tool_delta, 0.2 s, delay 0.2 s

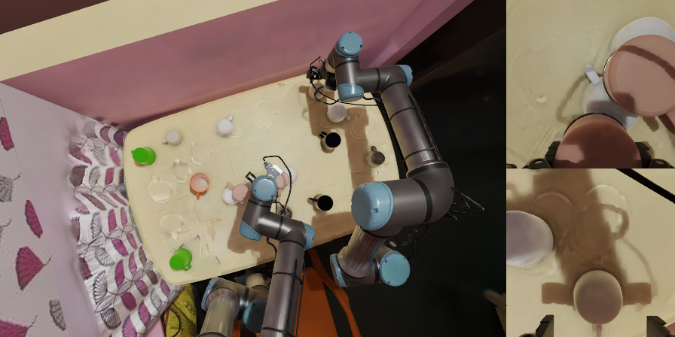R 296 1075 407, 0 100 0, -98 0 20, 88. L 41 1074 -18, 0 100 0, 75 0 -66, 69. Camera 1162, 1 100 5, 100 -1 0

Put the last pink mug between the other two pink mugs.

R506502563 L501501510500500500475
